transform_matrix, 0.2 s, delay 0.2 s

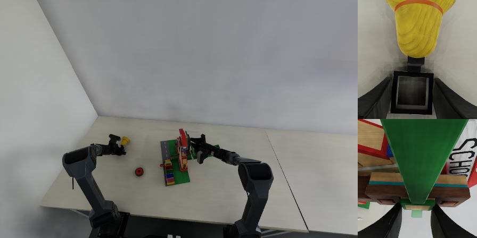R 418 -62 179, 48 85 -19, 25 7 96, 30. L 399 425 21, 49 -10 -87, -22 -98 -1, 43. Camera -93 -7 906, 69 4 -72, 10 -99 3
right matrix: -0.839 0.252 0.482 0.418 0.514 0.073 0.855 -0.062 0.180 0.965 -0.191 0.179; gripper: 0.030
left matrix: 0.844 -0.221 0.488 0.399 -0.197 -0.975 -0.101 0.425 0.498 -0.010 -0.867 0.021; gripper: 0.043

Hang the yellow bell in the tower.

right matrix: -0.834 0.254 0.489 0.420 0.520 0.071 0.851 -0.064 0.182 0.965 -0.191 0.179; gripper: 0.019
left matrix: 0.866 -0.119 0.487 0.405 -0.048 -0.987 -0.155 0.407 0.498 0.111 -0.860 0.064; gripper: 0.000
